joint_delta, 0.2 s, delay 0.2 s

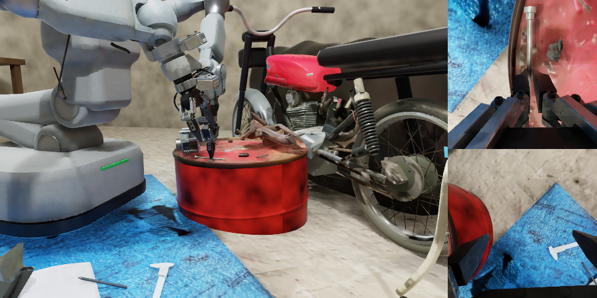R joints 0 26 -45 119 138 -29 61, 451 -177 148, 34 20 -92, 0 -98 -21, 101. L joints 135 72 -62 -108 10 -8 39, 357 121 24, 2 5 -100, 9 99 5, 7. Camera 723 -948 267, -28 94 -19, 96 29 0

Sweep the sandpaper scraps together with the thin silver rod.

R500500500500500500500501 L510491490504509498510493
